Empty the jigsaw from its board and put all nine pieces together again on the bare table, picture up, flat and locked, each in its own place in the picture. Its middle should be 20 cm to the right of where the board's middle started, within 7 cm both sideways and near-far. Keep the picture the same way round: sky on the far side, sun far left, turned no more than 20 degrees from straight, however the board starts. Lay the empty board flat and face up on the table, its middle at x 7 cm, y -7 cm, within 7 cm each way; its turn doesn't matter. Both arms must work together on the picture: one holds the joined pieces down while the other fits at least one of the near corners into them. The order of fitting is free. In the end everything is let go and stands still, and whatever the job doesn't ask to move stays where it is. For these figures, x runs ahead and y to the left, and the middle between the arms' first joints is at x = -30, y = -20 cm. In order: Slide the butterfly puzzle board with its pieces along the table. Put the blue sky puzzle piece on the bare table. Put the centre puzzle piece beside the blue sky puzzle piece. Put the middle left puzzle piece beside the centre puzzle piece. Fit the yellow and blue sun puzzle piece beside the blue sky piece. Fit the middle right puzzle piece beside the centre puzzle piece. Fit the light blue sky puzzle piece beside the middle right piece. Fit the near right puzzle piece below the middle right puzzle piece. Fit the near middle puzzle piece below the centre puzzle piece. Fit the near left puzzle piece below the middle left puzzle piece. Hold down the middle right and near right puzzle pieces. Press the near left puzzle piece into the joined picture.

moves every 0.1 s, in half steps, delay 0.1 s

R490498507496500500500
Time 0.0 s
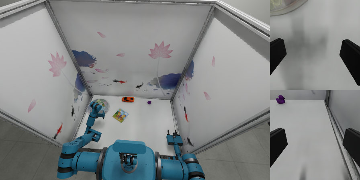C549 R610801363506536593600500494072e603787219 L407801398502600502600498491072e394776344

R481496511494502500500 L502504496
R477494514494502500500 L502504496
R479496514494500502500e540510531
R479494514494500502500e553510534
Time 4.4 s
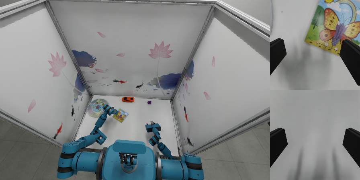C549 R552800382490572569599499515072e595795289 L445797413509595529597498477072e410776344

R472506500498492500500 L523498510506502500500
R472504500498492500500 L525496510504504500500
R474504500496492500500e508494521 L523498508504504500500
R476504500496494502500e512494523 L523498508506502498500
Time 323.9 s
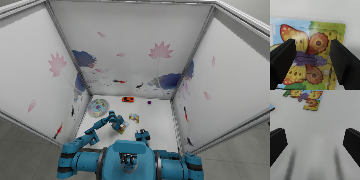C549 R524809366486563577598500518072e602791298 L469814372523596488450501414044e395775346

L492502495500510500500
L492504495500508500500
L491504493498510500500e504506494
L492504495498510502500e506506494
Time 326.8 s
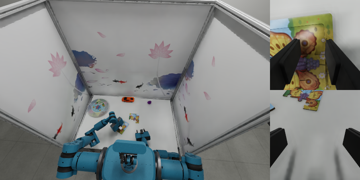C549 R524809366486563577598500518072e602791298 L466818369520597484436500423020e396777343

L502502504
L500504500
L502504500
L502504500
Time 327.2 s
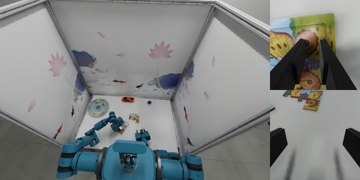C549 R524809366486563577598500518072e602791298 L467819370520597484437500423017e396777343

L502504498
hold
hold
hold
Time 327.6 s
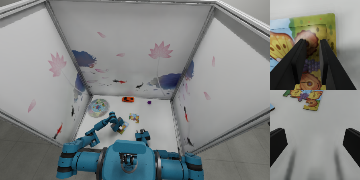C549 R524809366486563577598500518072e602791298 L467819370520597484437500423017e396778343

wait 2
L500502500
L502504500
L504504500
L502504500
L500504500
L500504500
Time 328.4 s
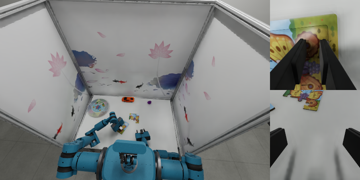C549 R524809366486563577598500518072e602791298 L468820370520597484437500423017e397778343

L500504500
L498504500
L496504502
Le508506493
Le508506493
hold
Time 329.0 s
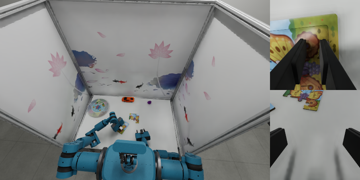C549 R524809366486563577598500518072e602791298 L468820370521596484437501423017e397779342

hold
hold
L500502500500500500491
L500502500500500500491
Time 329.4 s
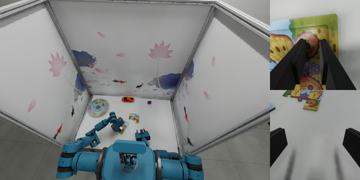C549 R524809366486563577598500518072e602791298 L468820370521596484437501423011e398779342

L498502498
L498498496
hold
hold
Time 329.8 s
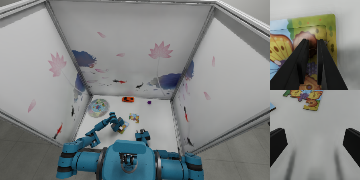C549 R524809366486563577598500518072e602791298 L467820370521596484437500423010e398779342

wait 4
L502500502
L502500504
L502498504
L502498504
L500496502
L500494500
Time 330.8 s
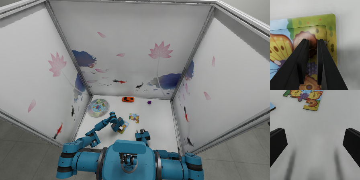C549 R524809366486563577598500518072e602791298 L467820370520597484437500423010e398778342

L500492500
L500492500
L502496502
hold
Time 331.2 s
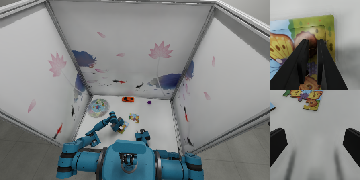C549 R524809366486563577598500518072e602791298 L467819370520597484437500423010e398778343

hold
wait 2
L511500507500496500500
L521498512500492500500
L523498514500492500500
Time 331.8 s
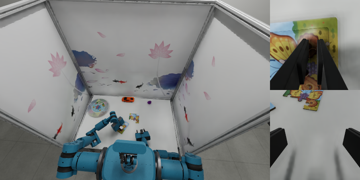C549 R524809366486563577598500518072e602791298 L470818372521597484439500420010e400777343

L523498514500492500500
L521498512500494500500
L519500511500494500500
L517500509500494500500
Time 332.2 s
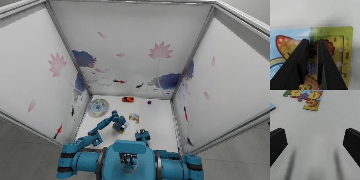C549 R524809366486563577598500518072e602791298 L474818374521597485443500418010e404777344

L517498509500496500500
L515500509500496500500
L513500507500494500500
L511500507
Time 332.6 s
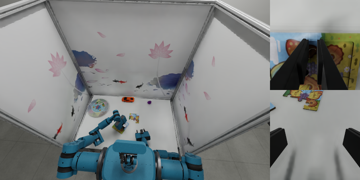C549 R524809366486563577598500518072e602791298 L477818376522597486446500416010e407776345

L511500507500498500500
L508498505500496500500
L508500505
L508500503
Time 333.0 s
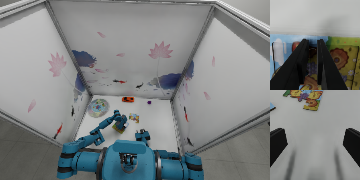C549 R524809366486563577598500518072e602791298 L479818377522597486448500414010e408776345

L506500504500498500500
L506500504
L506500504500496500500
L504500504
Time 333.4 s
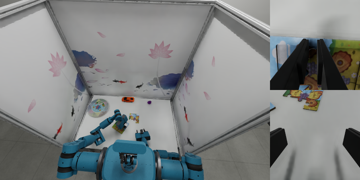C549 R524809366486563577598500518072e602791298 L480818378523597487450500413010e409775346

L504500504e495494508
L504500502e495492508
L502500502
L504500504500498500500
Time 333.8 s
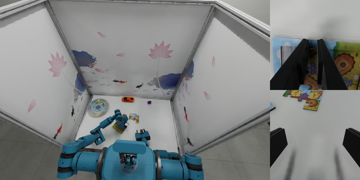C549 R524809366486563577598500518072e602791298 L481818379523596487451500413010e409774347

L504500504
L504500502
L504500502500498500500
L504500504
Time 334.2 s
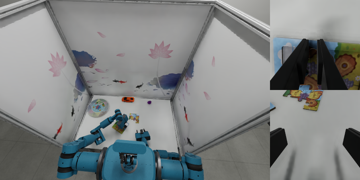C549 R524809366486563577598500518072e602791298 L482818379523596487452500412010e410774347

L504500502
L504500502500498500500
hold
hold
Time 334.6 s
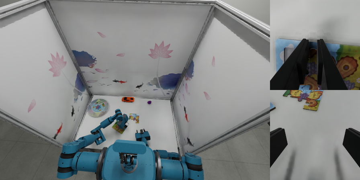C549 R524809366486563577598500518072e602791298 L483818379523596487452500412010e411774347

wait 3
L511500507500496500500
L521500512500492500500
L525498514500492500500
L523498512500492500500
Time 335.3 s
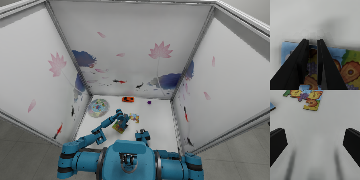C549 R524809366486563577598500518072e602791298 L486818381524596488457500410010e413773348

L521498510500492500500
L519500511500494500500e505486514
L515500509500496500500e499486514
L511500509502496500500
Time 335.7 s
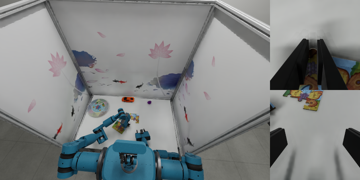C549 R524809366486563577598500518072e602791298 L491818384524596490461500408010e416771349

L513500509500496500500
L513500507500496500500
L513498507
L510500505500496500500
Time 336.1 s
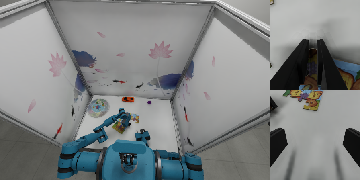C549 R524809366486563577598500518072e602791298 L493818385525596491464500407010e418770350

L508500505
L508500503500498500500e497488512
L508500503500496500500e495488512
L502500506
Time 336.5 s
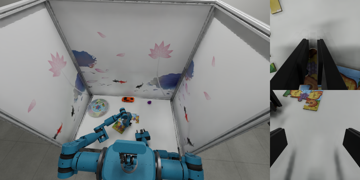C549 R524809366486563577598500518072e602791298 L495818387525596492467500406010e419768351

L504500504
L506500504
L504500504500498500500
L504500502
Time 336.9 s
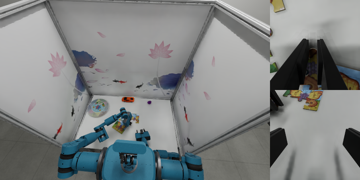C549 R524809366486563577598500518072e602791298 L496818387525596492468500405010e419767352

L504500502
L504500502500498500500
L504500504
L504500504
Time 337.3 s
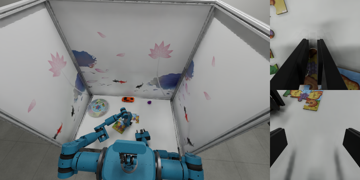C549 R524809366486563577598500518072e602791298 L497818388525596492469500405010e420767352

L504500502500498500500
L504500502
L504500502e497492508
L504500502e497492508
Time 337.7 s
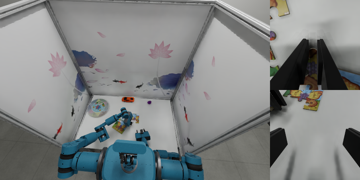C549 R524809366486563577598500518072e602791298 L499818388525596492470500405010e420767352

L502500504500498500500
hold
hold
hold
